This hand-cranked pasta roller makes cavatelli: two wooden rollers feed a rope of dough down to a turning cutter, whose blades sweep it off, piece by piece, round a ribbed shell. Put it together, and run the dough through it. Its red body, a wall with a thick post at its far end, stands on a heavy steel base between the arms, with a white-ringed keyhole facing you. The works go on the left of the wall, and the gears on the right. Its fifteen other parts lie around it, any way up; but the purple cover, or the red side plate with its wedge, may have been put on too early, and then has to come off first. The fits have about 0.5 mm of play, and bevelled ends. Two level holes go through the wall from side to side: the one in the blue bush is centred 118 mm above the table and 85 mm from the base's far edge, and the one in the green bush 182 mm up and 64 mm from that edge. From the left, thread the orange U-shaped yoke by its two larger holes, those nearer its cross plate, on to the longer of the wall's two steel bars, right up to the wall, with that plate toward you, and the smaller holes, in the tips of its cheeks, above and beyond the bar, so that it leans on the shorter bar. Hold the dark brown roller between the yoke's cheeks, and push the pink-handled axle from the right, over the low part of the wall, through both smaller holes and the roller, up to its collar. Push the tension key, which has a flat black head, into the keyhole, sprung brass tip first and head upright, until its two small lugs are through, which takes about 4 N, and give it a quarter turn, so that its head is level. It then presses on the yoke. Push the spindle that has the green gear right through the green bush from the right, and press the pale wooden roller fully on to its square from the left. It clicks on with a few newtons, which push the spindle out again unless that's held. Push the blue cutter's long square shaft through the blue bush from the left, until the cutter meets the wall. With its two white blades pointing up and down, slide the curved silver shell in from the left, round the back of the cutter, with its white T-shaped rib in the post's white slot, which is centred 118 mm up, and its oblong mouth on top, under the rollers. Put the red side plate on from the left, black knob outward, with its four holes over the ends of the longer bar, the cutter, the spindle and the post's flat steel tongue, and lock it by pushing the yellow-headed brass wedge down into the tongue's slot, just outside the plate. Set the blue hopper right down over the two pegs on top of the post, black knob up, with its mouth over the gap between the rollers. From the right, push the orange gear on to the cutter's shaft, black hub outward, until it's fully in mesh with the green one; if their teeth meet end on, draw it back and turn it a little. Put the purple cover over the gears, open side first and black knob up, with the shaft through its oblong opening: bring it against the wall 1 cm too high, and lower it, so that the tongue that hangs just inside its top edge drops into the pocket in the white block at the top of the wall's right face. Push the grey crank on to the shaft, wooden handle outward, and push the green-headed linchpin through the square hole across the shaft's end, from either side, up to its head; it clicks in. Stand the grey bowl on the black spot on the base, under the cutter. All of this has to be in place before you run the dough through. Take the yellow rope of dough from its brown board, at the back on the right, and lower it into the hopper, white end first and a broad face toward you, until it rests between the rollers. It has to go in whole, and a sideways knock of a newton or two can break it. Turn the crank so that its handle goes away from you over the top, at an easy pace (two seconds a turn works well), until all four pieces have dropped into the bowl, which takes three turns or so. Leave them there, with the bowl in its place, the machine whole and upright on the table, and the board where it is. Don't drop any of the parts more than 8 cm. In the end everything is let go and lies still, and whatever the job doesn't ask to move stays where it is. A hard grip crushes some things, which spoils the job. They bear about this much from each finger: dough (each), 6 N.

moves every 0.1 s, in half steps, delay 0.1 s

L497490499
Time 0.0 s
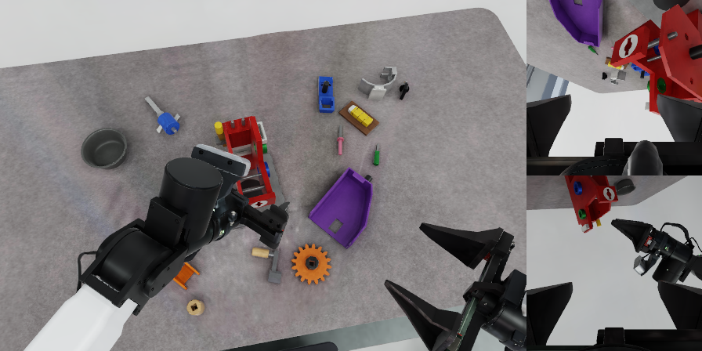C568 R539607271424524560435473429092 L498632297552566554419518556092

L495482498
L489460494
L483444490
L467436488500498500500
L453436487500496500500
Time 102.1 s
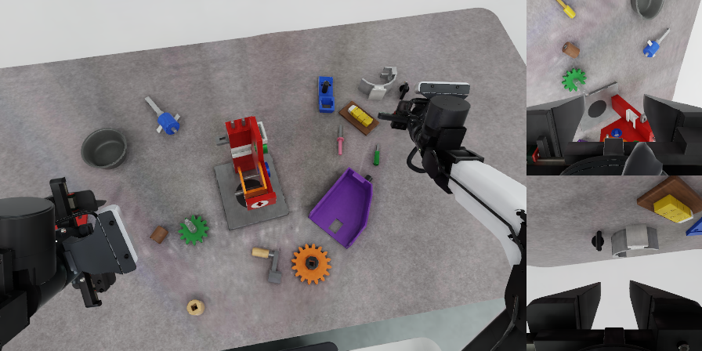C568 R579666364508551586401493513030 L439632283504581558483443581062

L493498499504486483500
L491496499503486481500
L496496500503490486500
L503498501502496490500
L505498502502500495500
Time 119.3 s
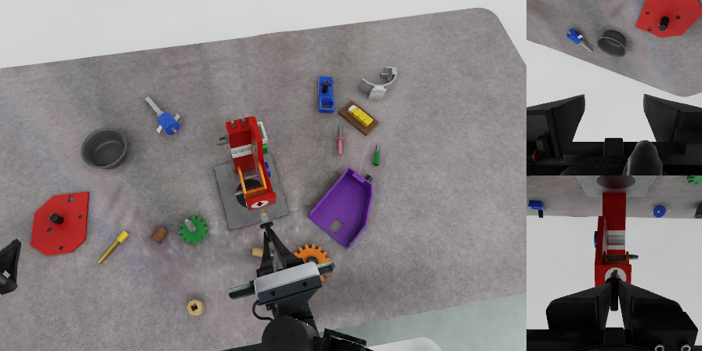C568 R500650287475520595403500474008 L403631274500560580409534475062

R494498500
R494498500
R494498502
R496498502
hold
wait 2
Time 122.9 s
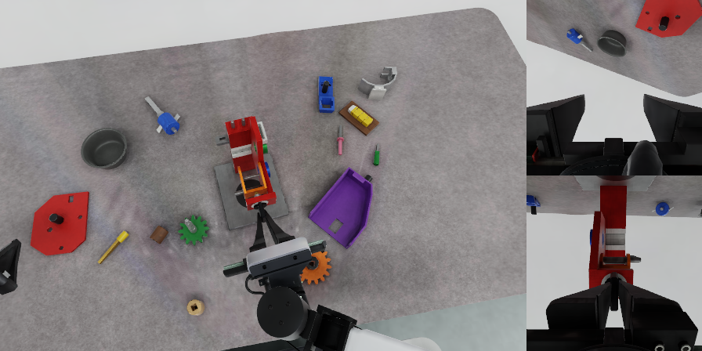C568 R497650296474520595403501474008 L403631274500560580409534475062

R499498507
R498496505
R500496504
R500498506
R500498506
R500498504
R500498504
R500498504
R500498506
R500498504
R500498504
R500498504
R498498505
R498498505499500507493
R498498505496500512493
R498498505495500524493
R498498505492498534493
R497498503489498541493
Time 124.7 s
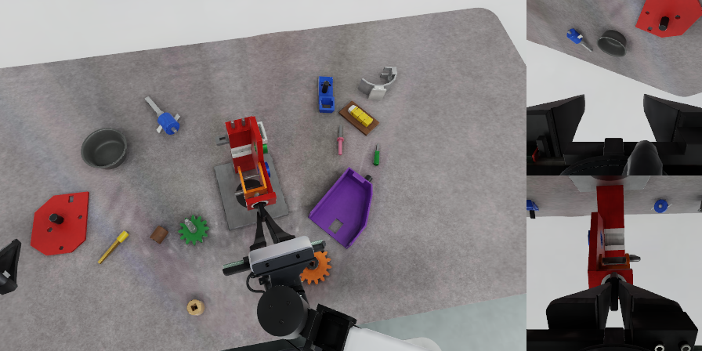C568 R497650296473519594404490474008 L403631274500560580409534475062

R497496503488498544493
R497496503487498547493
R497496503487498547493
R497496503489498546493
R497496503489498546493
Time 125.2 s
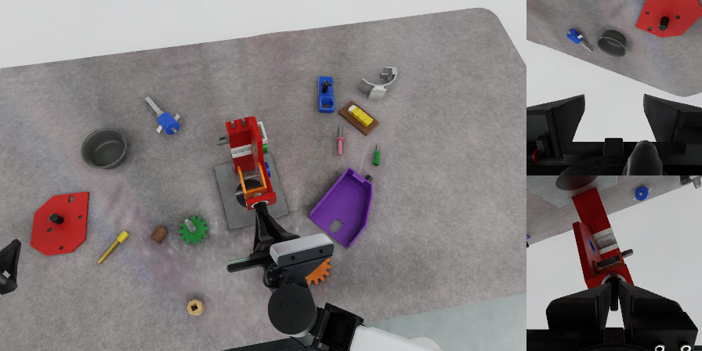C568 R497650296467518593411460476008 L403631274500560580409534475062

R498496501489500546493
R498496501489500546493
R499496503488500544493
R499496503488500544493
R498496501488500544493
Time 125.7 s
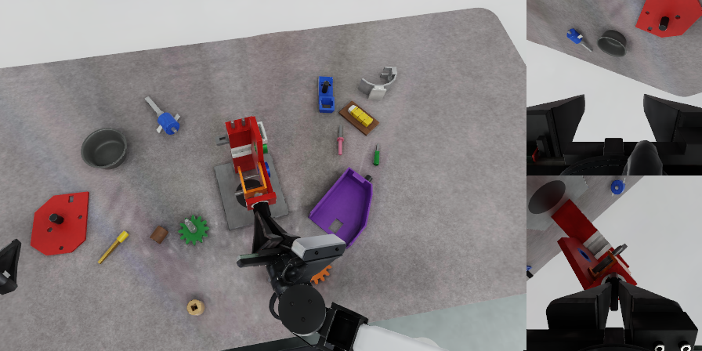C568 R496650295461514591430431481008 L403631274500560580409534475062

R500498500489500546493
R500496500488498544493
R501496502488498544493
R501498502488500544493
R501496502488500544493
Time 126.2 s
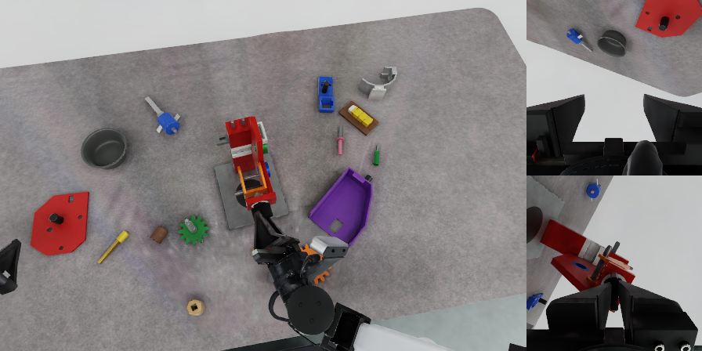C568 R496650295457509590457410489008 L403631274500560580409534475062

R501496502488500544493
R501498502488500544493
R501498502489500541493
R501496502490498539493
R501498502493498529493
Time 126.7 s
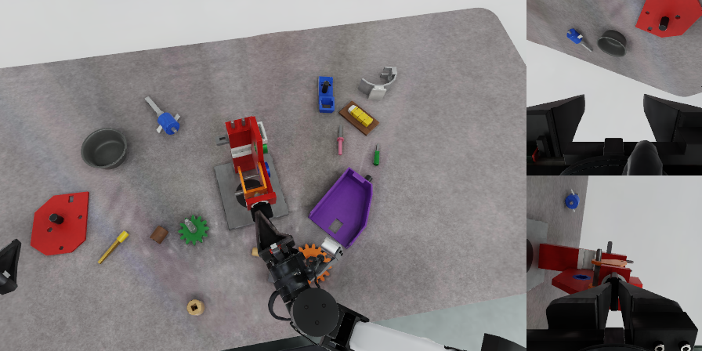C568 R495650295456502590489401497008 L403631274500560580409534475062

R501498502493500520493
R500500500496500510493
R503500501
hold
hold
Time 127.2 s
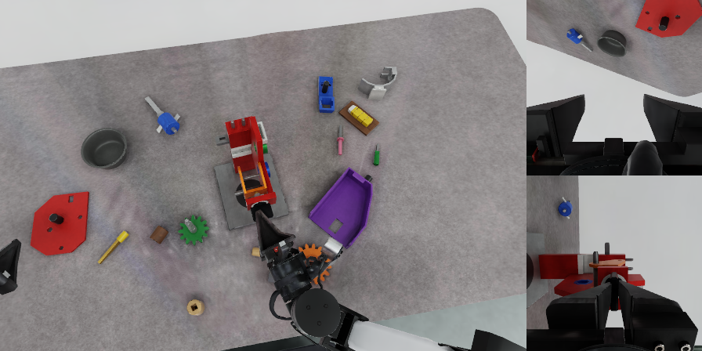C568 R495649295455501589501400501008 L403631274500560580409534475062

R501500502500500500518
R500500500500500500518
R502500499500500500513
R502508499
R502510499
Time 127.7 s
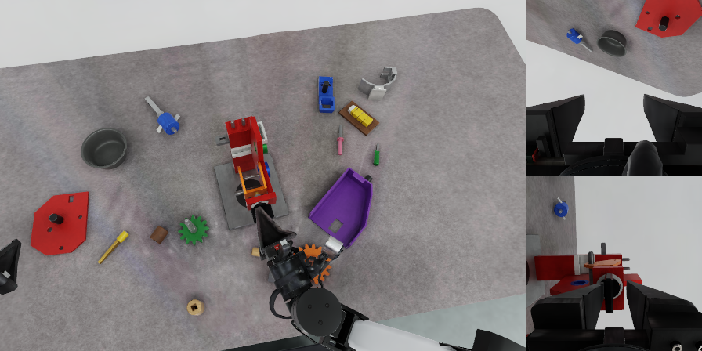C568 R495648295455499589502400500024 L403631274500560580409534475062

R502508499
R500506500
R501504497
R504504494
R506502484
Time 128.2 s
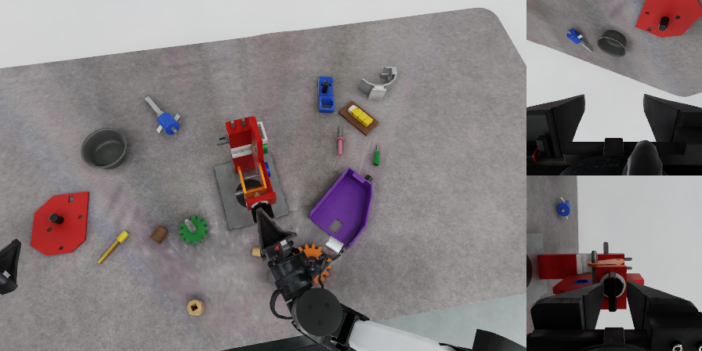C568 R496649295455500589501400501024 L403631274500560580409534475062

R509498475
R513496475
R513496479
R511494485
R509494485
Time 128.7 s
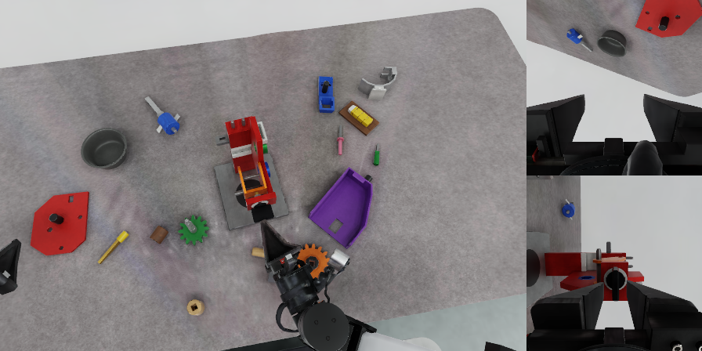C568 R498650290454501589500400501024 L403631274500560580409534475062

R508496488
R508498488
R510496487
R508496488
R507496495
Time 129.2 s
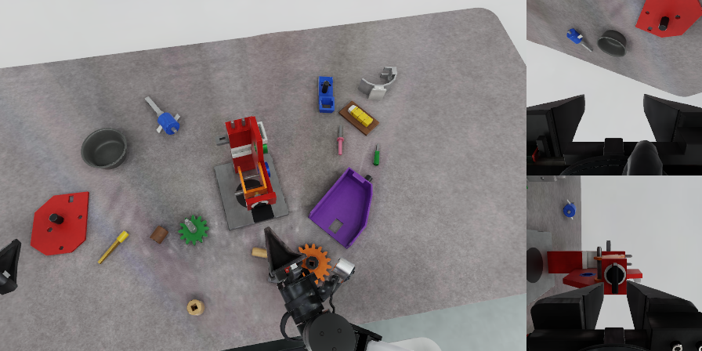C568 R499650287454501589500400501024 L403631274500560580409534475062

R504496498
R502496499
R503496501
R503496501
R502496499
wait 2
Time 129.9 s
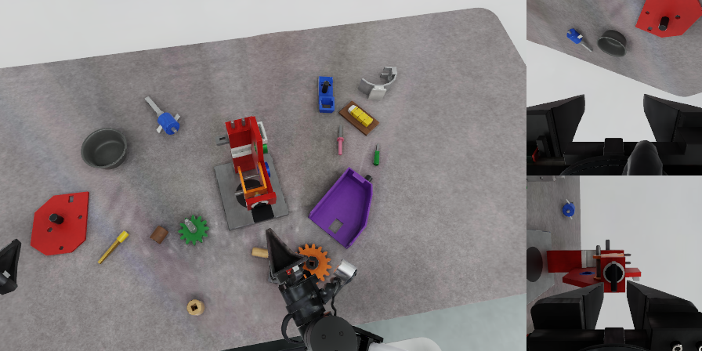C568 R500649286455500589501400501024 L403631274500560580409534475062

hold
hold
R498498496500498496500
R498498494502498490500
R496500486503494477500
R496498480503490466500
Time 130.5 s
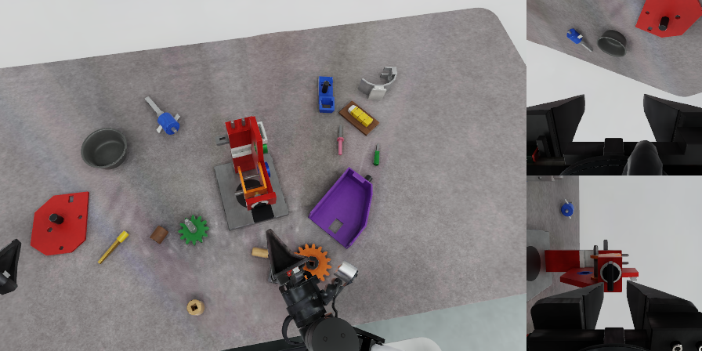C568 R500648286454500589498400500024 L403631274500560580409534475062

R496500476505488459500
R497504473505488455500
R501504476507488454500
R505504481507488454500
R507504486506488452500
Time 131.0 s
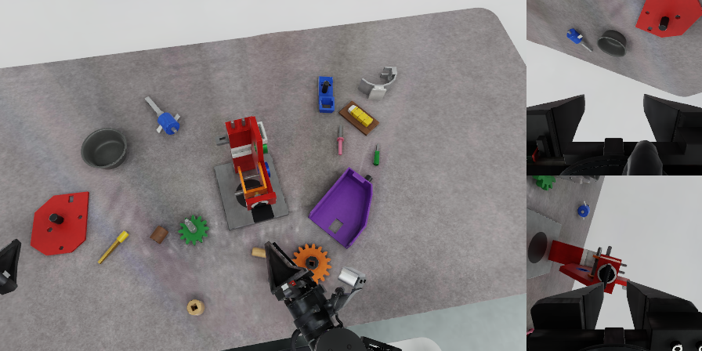C568 R501646280449511585470405494024 L403631274500560580409534475062

R511502489507490454500
R515502494507490454500
R516500498507490454500
R520498502504492453500
R522498506504492453500
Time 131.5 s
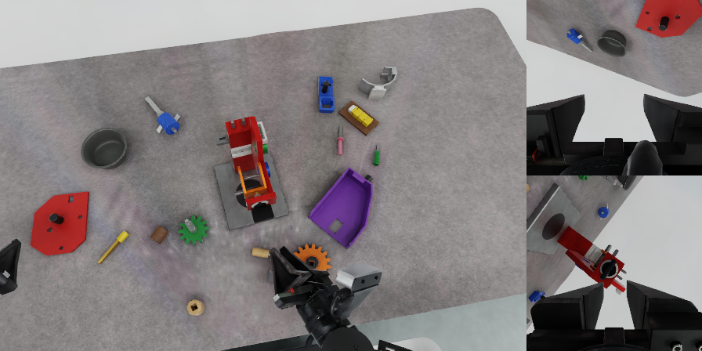C568 R504645278448524582441421486024 L403631274500560580409534475062

R527496513504494453500
R528494516502494454500
R532490524501496454500
R534490529499496455500
R538488539496498454500
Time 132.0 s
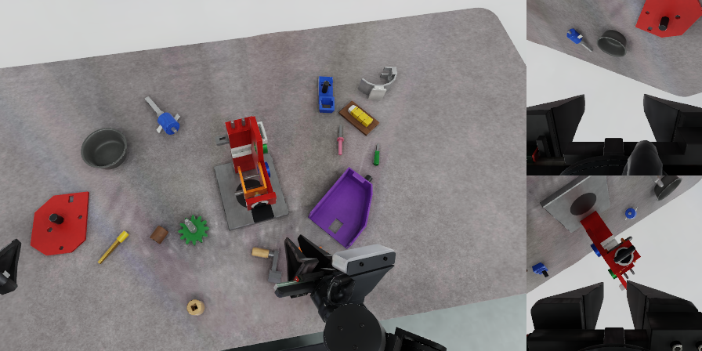C568 R511642283457539581418446482024 L403631274500560580409534475062

R538488545494498455500
R539490553489500457500
R539492557485502459500
R527498539489502472500
R523504540486502478500
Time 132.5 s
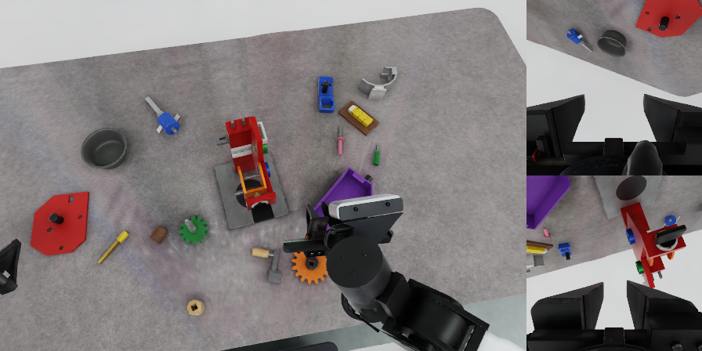C568 R520639296474556579404474487024 L403631274500560580409534475062

R525504555484504478500
R526502558485504480500
R526510557482504484505
R525516561480504484505
R527522565479504485500
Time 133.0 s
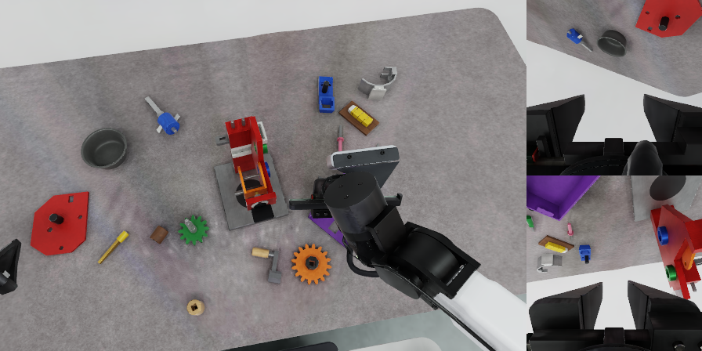C568 R526640309487569571401488493027 L403631274500560580409534475062

R515514537487502490500
R515520535486502493500
R518526549482504494500
R525538561480508493500
R515526537487504495500
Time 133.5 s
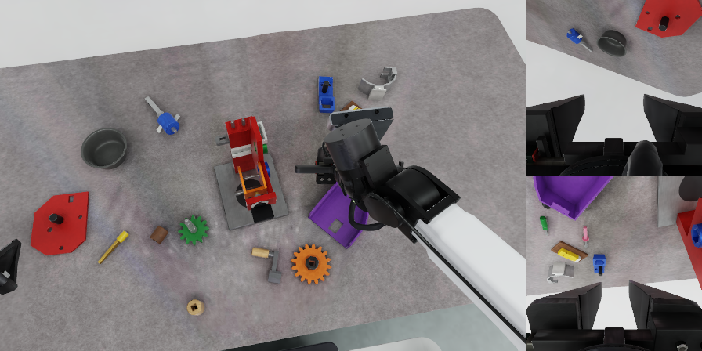C568 R531646322496579561400495499029 L403631274500560580409534475062

R514530533486502497500
R516538543482504499500
R524550553479506496500
R516536532486504497500
R513538527487504499500
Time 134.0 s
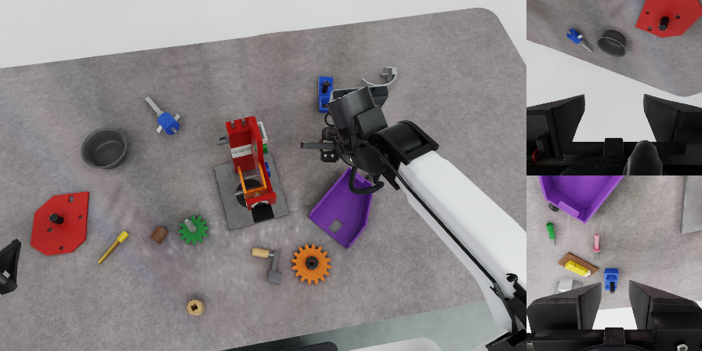C568 R536655332501587550400499503029 L403631274500560580409534475062

R514548533483504501500
R521562541478506500500
R517544525485504500500
R512544519487502501500
R510554524484504502500
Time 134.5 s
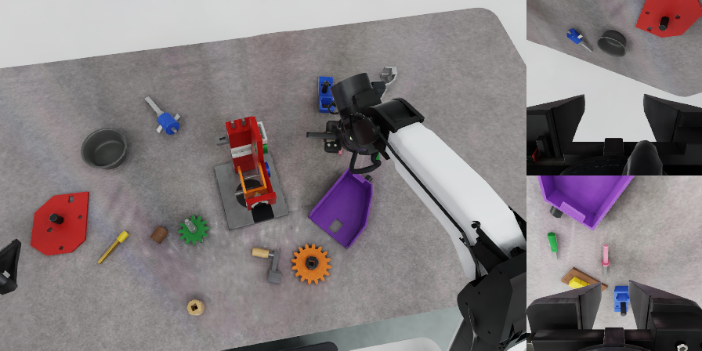C568 R540666339503592539400500507029 L403631274500560580409534475062

R515570531479504502500
R513548516485504500500
R509542511491502499500
R506544515492502501500
R507550517492502501500
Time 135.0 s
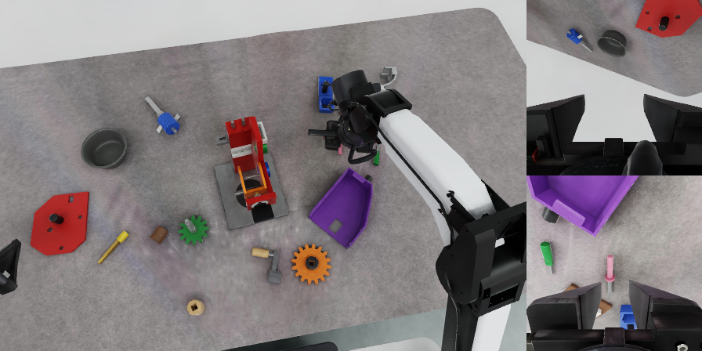C568 R542679344503596528400501509029 L403631274500560580409534475062

R507534512494502502500
R503526512
R499526513
R498528512
R500526506
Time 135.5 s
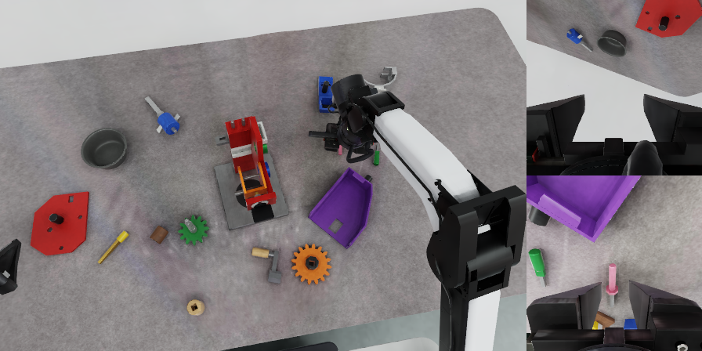C568 R544685346503596526400500510029 L403631274500560580409534475062

R500522506
R500522506
R500522506
R500518506
R502514504
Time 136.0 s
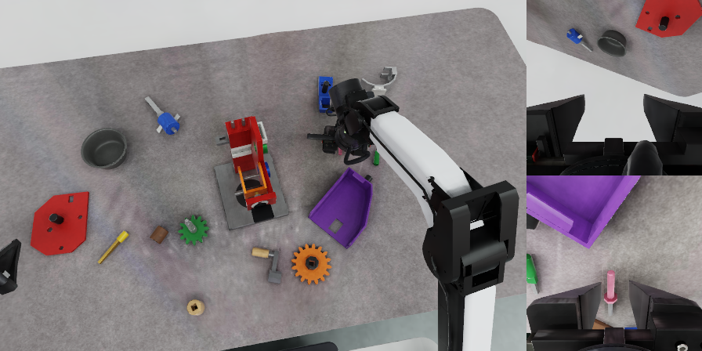C568 R543689347503597526400500510029 L403631274500560580409534475062

R502514504
R502512504
R501508502
R501508502
R501508502
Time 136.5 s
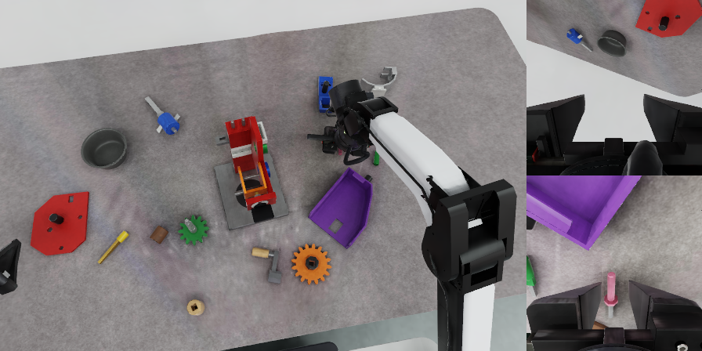C568 R544690347503597526400500510029 L403631274500560580409534475062

R501506502
hold
hold
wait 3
R500498500500500500471
R500498500500500500471
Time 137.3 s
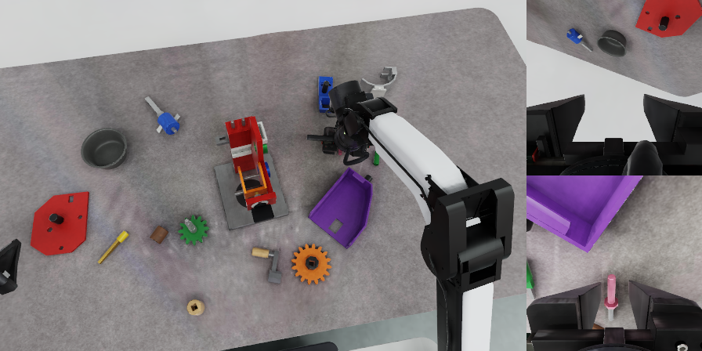C568 R544691347502597526400500510015 L403631274500560580409534475062

R500500500500500500485
R500500500500500500493
R500500500500500500493
R500500500500500500493
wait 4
R500492500
R500484500
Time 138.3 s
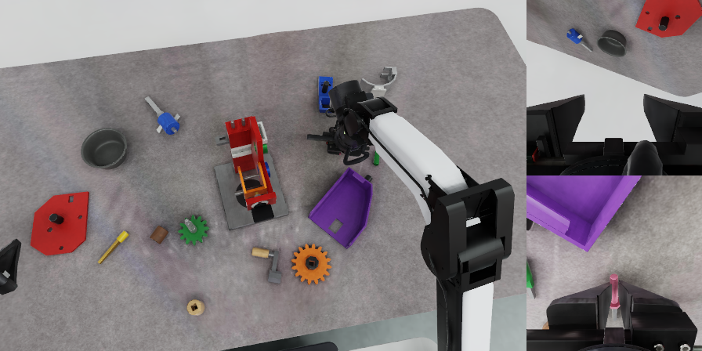C568 R544691347502597526400500510007 L403631274500560580409534475062

R495466498501500502493
R488448498502498504493
R470426500508494514493
R454414498513490521493
R434410493516484528493
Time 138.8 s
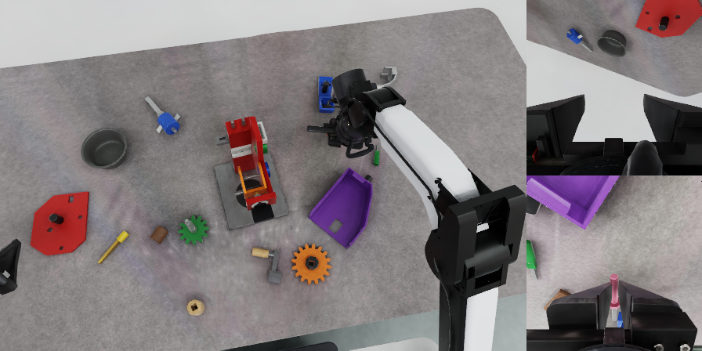C568 R539679348495595530401492507007 L403631274500560580409534475062

R425412492519480531493
R424414490520478533493
R426416489518478534493
R428418489518476534493
R429420486518476534493
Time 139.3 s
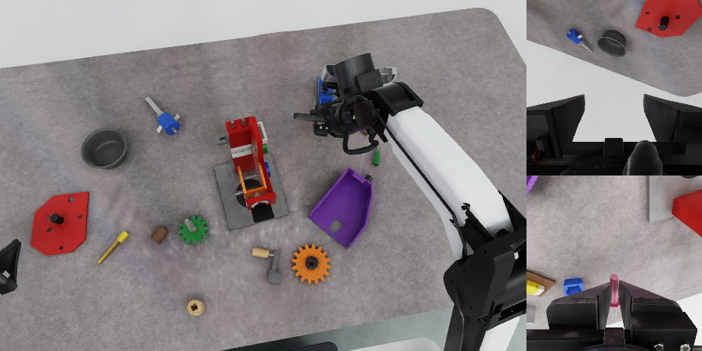C568 R524661346468587539405469491007 L403631274500560580409534475062

R428422484520474533493
R428422484520472533493
R428424484519472531493
R430426483519472531493
R430428482519470531493
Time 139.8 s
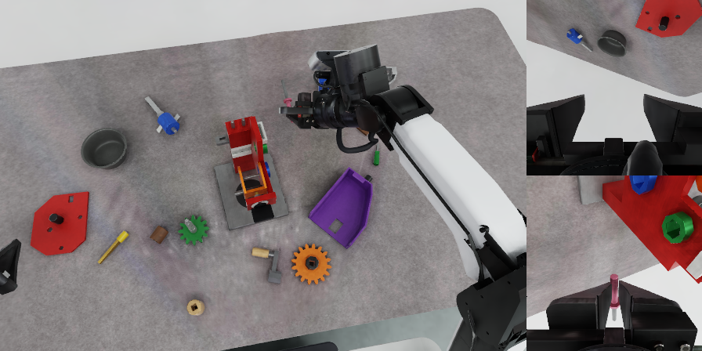C568 R508645343441570540419450469007 L403631274500560580409534475062

R430428482519468531493
R430428483519468529493
R430428483520468528493
R432438483520466528493
R432444483520466526493
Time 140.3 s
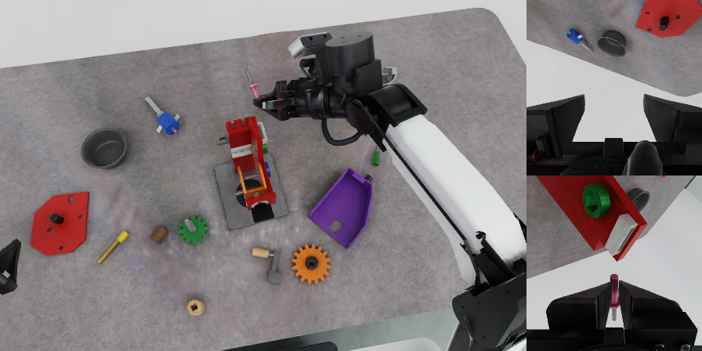C568 R492630340418549531443439445007 L403631274500560580409534475062

R436448481519466525493
R440450480518468523493
R456462483514476518493
R470474486512482512493
R486484493508490508493
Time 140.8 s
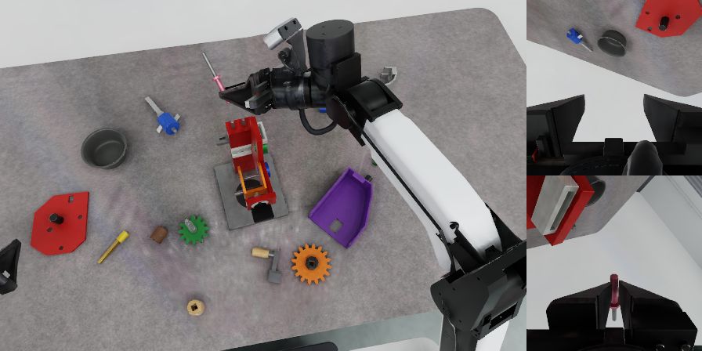C568 R479621336406531516467438428007 L403631274500560580409534475062

R494490496504494505493
R497492497
R497494497
R497494497
R497494497
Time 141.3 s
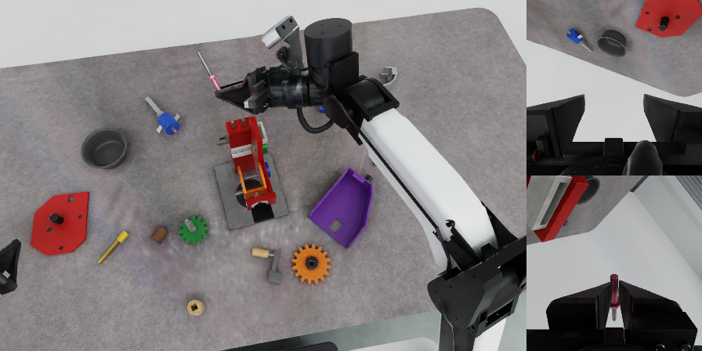C568 R478620336405529514470439427007 L403631274500560580409534475062

R497496499
R499496498
hold
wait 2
R500500494506500498493
R501502487510498494493
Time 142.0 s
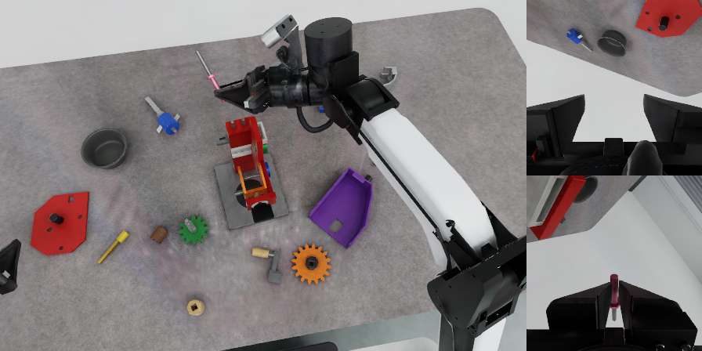C568 R478620336405528514471440426007 L403631274500560580409534475062

R504502472521496489493
R510502461529494486493
R511506454534492482493
R515510453537490480493
R521514457536490478493
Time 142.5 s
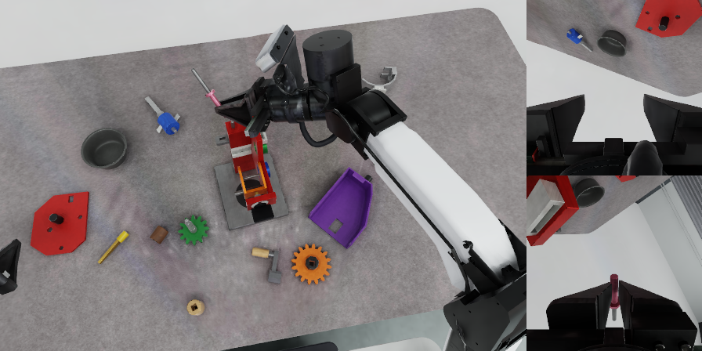C568 R479620326408535514472461413007 L403631274500560580409534475062

R524514460538490478493
R528518463538490478493
R530520462536488477493
R534520467535488475493
R537522469535488475493
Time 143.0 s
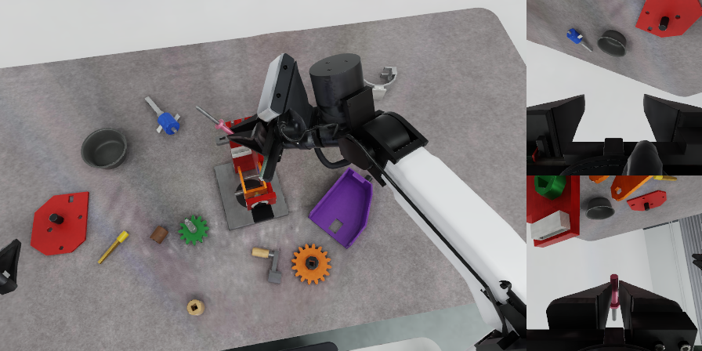C568 R484623318412545517476490403007 L403631274500560580409534475062

R541524472535488475493
R544524475532488474493
R548526480532488474493
R551526483532488472493
R554528490531488470493
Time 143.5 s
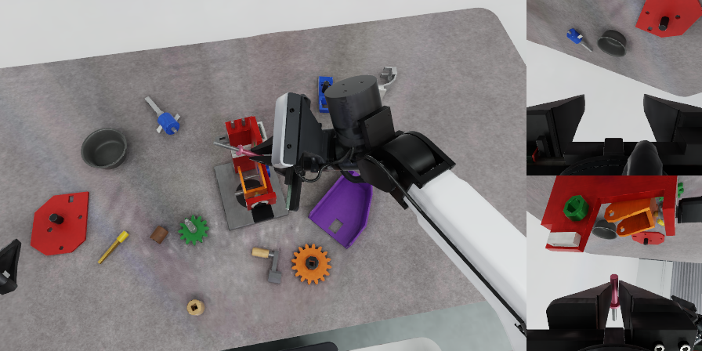C568 R495629312421557522489523403007 L403631274500560580409534475062

R555530492528488469493
R560534499526488468493
R562534503525488466493
R564540514524488464493
R560544520520490466493
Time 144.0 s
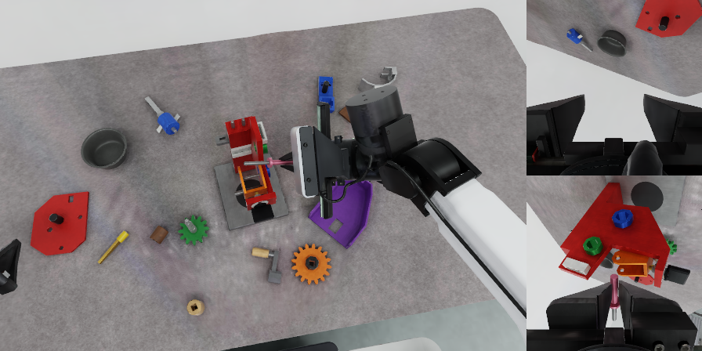C568 R506635313433568529506544410007 L403631274500560580409534475062

R542532513512494476493
R528532516507496480493
R524532520504498483493
R522534521504498483493
R520526518503500486493
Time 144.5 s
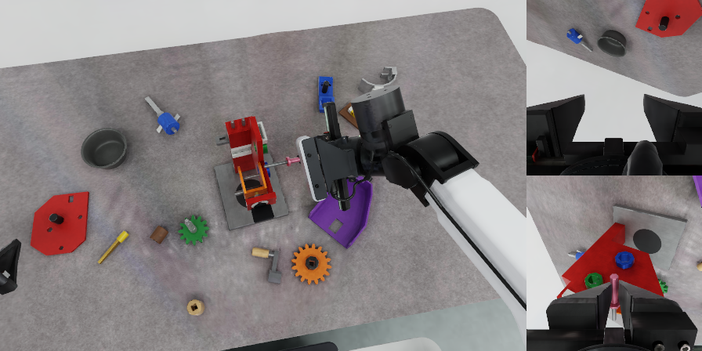C568 R514642318444576533518551416007 L403631274500560580409534475062

R515516509501500491493
R505514507500500494493
R500514506
R500514506500502496493
R498512505
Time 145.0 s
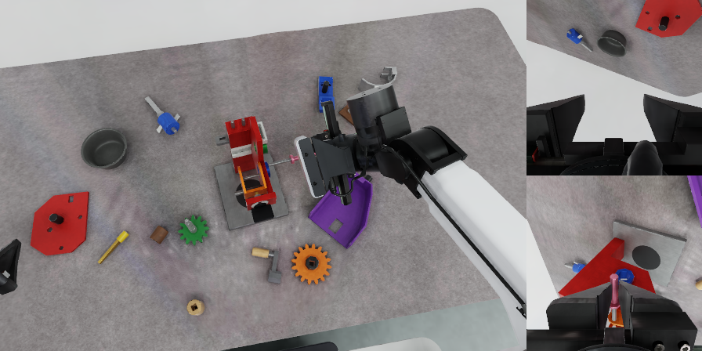C568 R516646321449579535522551417007 L403631274500560580409534475062

R497510503500502496493
R495510498
R491504495
R493500494
hold
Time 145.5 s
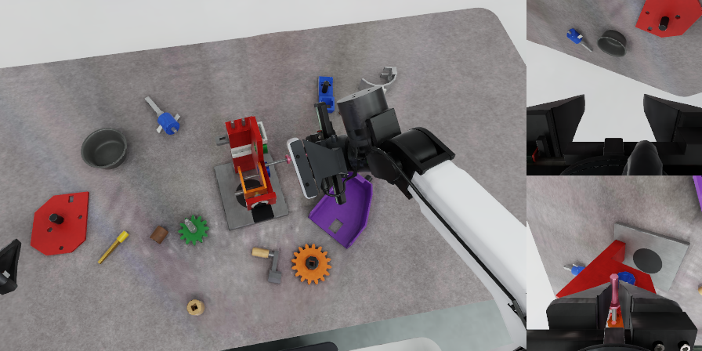C568 R514648322451579536524552418007 L403631274500560580409534475062

hold
hold
hold
hold
hold
